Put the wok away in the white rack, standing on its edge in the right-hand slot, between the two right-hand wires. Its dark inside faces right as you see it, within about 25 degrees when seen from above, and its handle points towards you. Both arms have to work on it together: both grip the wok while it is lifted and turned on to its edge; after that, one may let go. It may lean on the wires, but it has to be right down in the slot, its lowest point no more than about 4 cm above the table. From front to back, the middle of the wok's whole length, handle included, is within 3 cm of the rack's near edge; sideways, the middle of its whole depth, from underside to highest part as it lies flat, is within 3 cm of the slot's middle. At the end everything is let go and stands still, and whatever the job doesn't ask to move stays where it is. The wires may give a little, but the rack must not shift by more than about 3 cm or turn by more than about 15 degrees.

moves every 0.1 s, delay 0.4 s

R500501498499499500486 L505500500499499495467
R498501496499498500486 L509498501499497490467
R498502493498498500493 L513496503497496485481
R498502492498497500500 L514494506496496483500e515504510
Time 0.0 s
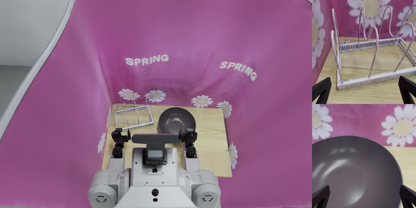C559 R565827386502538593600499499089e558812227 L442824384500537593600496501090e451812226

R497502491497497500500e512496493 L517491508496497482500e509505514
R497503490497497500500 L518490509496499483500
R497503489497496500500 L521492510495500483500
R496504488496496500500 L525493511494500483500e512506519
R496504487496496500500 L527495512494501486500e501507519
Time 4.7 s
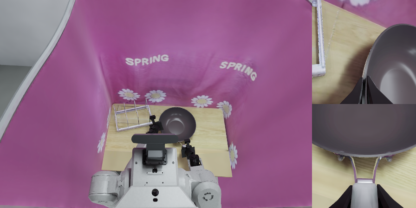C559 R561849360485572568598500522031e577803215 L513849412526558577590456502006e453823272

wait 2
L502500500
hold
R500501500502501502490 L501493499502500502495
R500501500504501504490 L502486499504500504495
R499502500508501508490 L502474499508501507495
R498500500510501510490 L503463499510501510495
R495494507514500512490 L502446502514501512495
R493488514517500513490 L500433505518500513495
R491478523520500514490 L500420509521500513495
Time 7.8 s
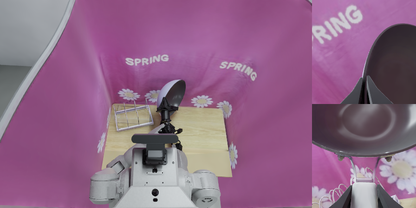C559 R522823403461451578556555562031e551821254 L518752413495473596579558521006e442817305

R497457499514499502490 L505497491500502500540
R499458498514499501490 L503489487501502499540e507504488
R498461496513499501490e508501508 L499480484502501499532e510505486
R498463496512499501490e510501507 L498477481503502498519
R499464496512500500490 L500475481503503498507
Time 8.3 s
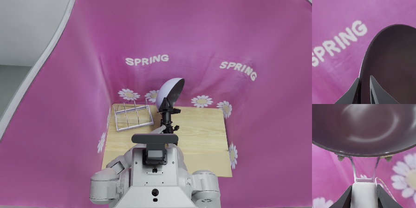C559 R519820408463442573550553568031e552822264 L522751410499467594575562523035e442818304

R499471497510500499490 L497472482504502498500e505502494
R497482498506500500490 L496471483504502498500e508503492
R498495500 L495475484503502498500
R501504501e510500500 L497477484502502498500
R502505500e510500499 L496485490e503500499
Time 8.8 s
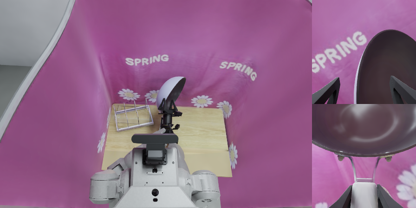C559 R519811407463434566550546574031e555822266 L523741402505463593578559519066e443819301

R502503499 L497492496e503501498
R501499498 L497498500
R498497499 L497499500
R498497499 L497500500
R499498499 L496500499
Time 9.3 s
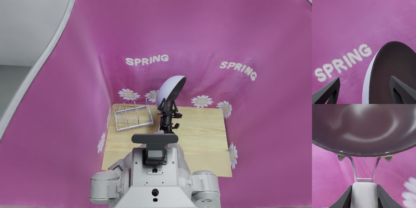C559 R519811407464434566550546573031e556823267 L523733396509461591581557517066e444819300

L497500500
hold
hold
hold
hold
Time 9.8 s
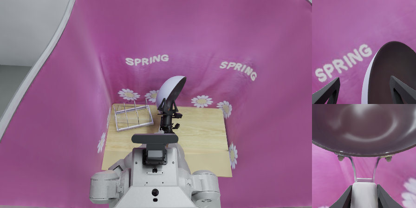C559 R518810407463434565550545574031e556823267 L523733396508461592581557517066e445819300

hold
R499499499499499500490 L498497501500501501500
R497498498498498500490 L496495502
R495496494496497499490 L492491503500501501500e501501497
R493496491495497498490 L489487503501502501500e502501497
R488494486494494498490 L484485501
R482491482494491499490 L483485499
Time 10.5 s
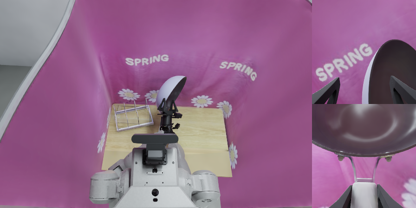C559 R519809407463434566549546574031e557822265 L523732397508461592580557517066e445819300

R477487480493488500490 L478484497500501498500e501502492
R476484478493487501490 L473484498499501497500e505504486
R477482478493486502490 L470486495499500495500
R479481478493486504490 L474487492498501495500
R481480480492485504490 L469487494498501495500
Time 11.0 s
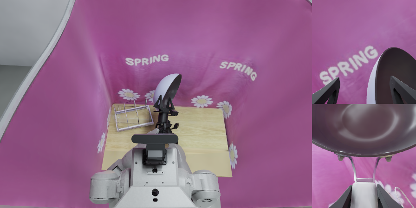C559 R512805401455442568541555573031e561822260 L514725398510461591580558516066e444819299

R481479482491485505490 L465486495499500495500e509504482
R482479484492484505490 L464489495499500495500e513505478
R482478484492483506490 L465493494498500494500
R484479487492483506490 L466491495498501494500
R485478491492483507490 L463489496499500496500e504501491
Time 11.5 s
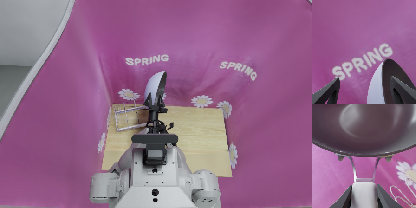C559 R500798392440452564520568570031e567821255 L498718396507462592584552515066e445820295

R488479495492483509490 L463491497499500497500e506502490
R491479498492484510490 L464493497499500496500
R495483499492485510490 L468493498499501496500
R496487500492486510490 L468492498499501497500
R499495500493487510490e493502509 L472493498e503500498
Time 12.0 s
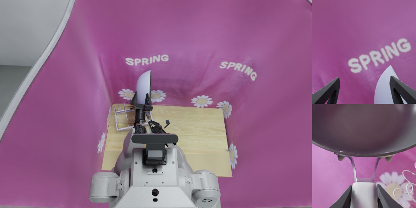C559 R491793388427459555497582557031e571820257 L479714395502464593588545515066e446821290

R503502501494489510490e494502506 L474493498500502499500e506500498
R507512500495494510490 L486496498
R510517498496497510490 L497498497
R512517495495497510490 L503499498
R513517493494496510490 L502499498
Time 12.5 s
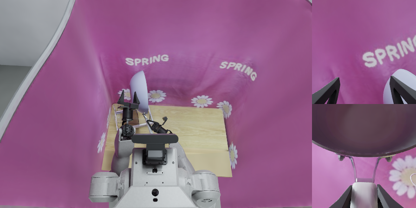C559 R488793389420462546480590540031e571821262 L462711395502466594590542513066e447821288

R514516493492496508490 L502499498e509500497
R514514493491495507490 L502499499e510500497
R513510493491495506490e515497495
R512506493491495506490e520496497
R510504493492495504490
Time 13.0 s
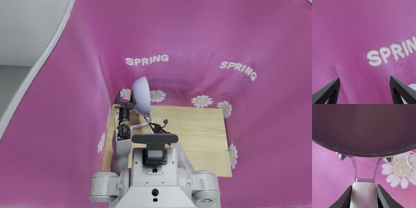C559 R492807388420465548476593528031e573821260 L461710395503466594590541512066e448822288

R507502493493495503490
R502499493495496503490
R500495494497496504490e517497504
R499494495499497504490e519496506
R500496496500497502490
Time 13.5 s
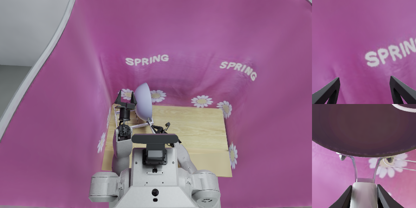C559 R496819388417479551481598510031e579819259 L462710395503466594591540511066e451822288

R497500497500497499490
R495504497499498499490 Le506500498
R496505497500499498490 Le506500498
R497505498501499498490e506499504
R497509498500499497490e506499504
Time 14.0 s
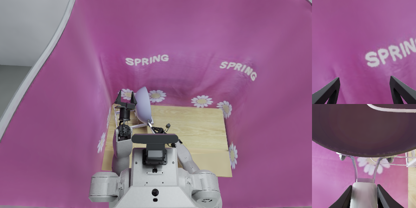C559 R496825387415490552490599504031e585818260 L462710395503466594591541512066e451822288

R498514498500499495490
R499512496499499497490
R500509496
R500509496497498500490
R500509496497498500490
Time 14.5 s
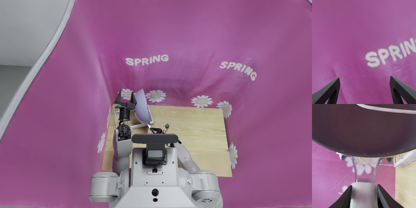C559 R494829388415497552500600506031e586818261 L462710395503466594591541512066e452822288

R500509496497498501490
R501508497
R500508497
R499507497
R499507497
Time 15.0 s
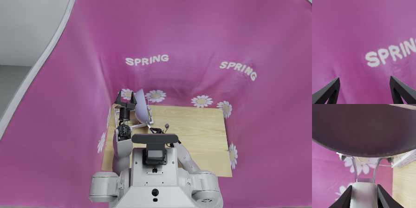C559 R494829388415497552501600507031e587818261 L462710395503466594591541512066e452822287

R499506497
R499506498
R500505498
R500505498
R500504498
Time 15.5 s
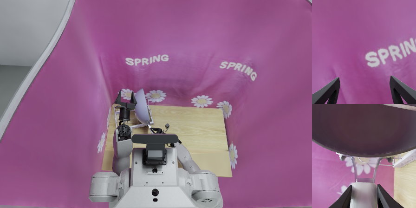C559 R495829388415496552499600506031e587818261 L462710395503466594591541512066e452822287

R500504498
R500503499
R500503500
R500502499
hold
R500501500500500499526
R500502500500500499526
R500502500500500499523
R500504500500501498505
R500503500
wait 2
R507499500500500499515
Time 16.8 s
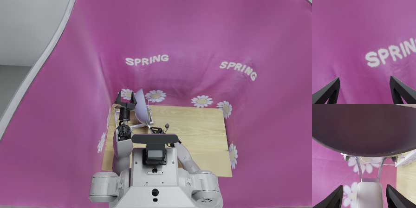C559 R494828387414495552498600505055e586818261 L462710395503466594591541512066e452822287

R515497500500500499515
R525494501500500500509
R533491502
R535490502
R532490501
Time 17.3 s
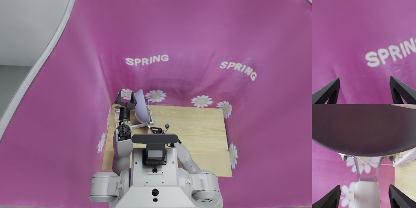C559 R495829387414497552499600505069e588817261 L462710395503466594591541512066e452822287

R523492500
R517494501
R509496501
R504497501e508497503
R502496501e506498503
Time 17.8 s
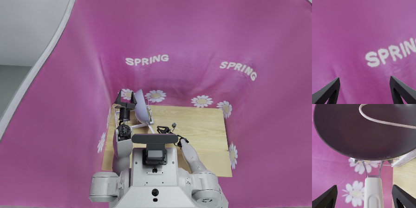C559 R510826388414498552500600505070e595814259 L462710395503466594591541512066e452822287

R502496502
R504496504
R503496503
R502497502
R501498502
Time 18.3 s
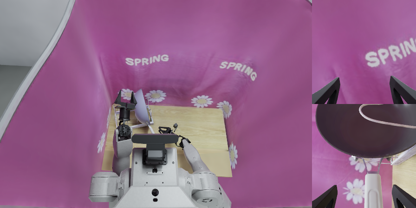C559 R511826387414498551500600504070e598813259 L462710395503466594591541512066e452822287

R501498502
hold
hold
hold
hold
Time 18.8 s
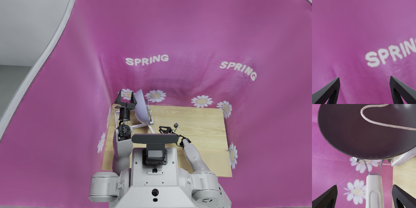C559 R512825387414497551499600505070e599813259 L462710395503466594591541512066e452822287

hold
hold
hold
hold
hold
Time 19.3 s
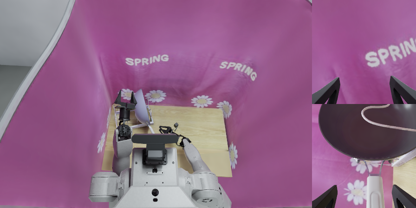C559 R512825388414497551499600505070e599813259 L462710395503466594591541512066e452822287

hold
hold
hold
hold
hold
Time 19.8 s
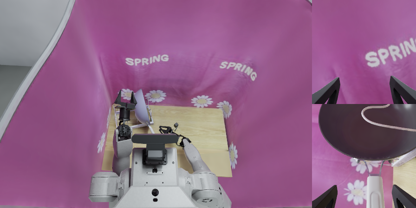C559 R512825388414497551499600505070e599813259 L462710395503466594591541512066e452822287

done
